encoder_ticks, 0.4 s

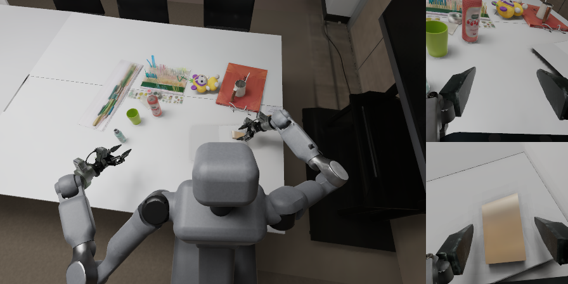R joints -12 37 -24 89 25 -28 -60, 514 -120 42, 12 63 -76, 98 -19 0, 72. L joints 119 -46 -95 -105 -57 23 58, 327 477 196, 80 -48 -37, -43 -88 20, 69. Camera -155 27 1206, 46 1 -89, 3 -100 1
1910,2471,1771,3056,2329,1725,1367,72,3406,1526,966,849,1396,2310,2713,69

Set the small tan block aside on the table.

1898,2476,1767,3051,2325,1734,1378,31,3406,1526,966,849,1396,2310,2713,68
